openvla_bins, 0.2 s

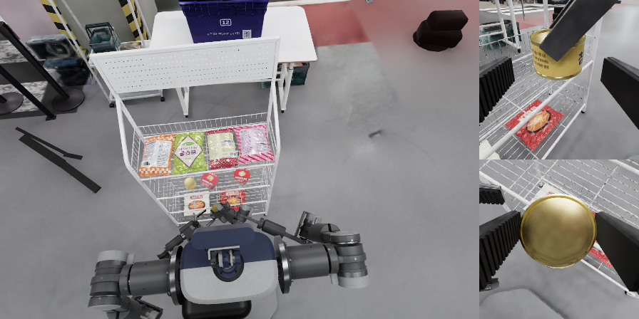R -137 289 1563, -40 -5 92, 76 -58 30, 61. L -174 329 1555, 71 -51 49, 69 62 -36, 73. Camera 1163, -2 -48 -87

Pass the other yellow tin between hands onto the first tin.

128 128 128 128 128 128 183 143 116 136 128 128 128 254
